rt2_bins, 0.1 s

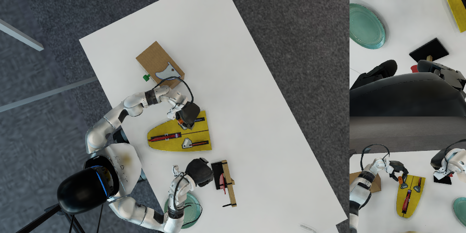R 313 -158 198, -1 -41 -91, 81 53 -25, 31, tips -24 62 122, -24 107 122, -53 48 55. L 334 73 114, -49 -15 -86, 32 -95 -1, 23, tips 24 66 121, 28 105 118, 58 47 55. Camera 298 64 1049, 2 4 -100, 92 -40 0

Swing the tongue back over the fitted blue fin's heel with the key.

0 128 128 128 128 128 128 159 128 128 128 128 128 128 128 128 128 128 128 126 127 128 127 255 128 128 128 128 128 128 128 128 128
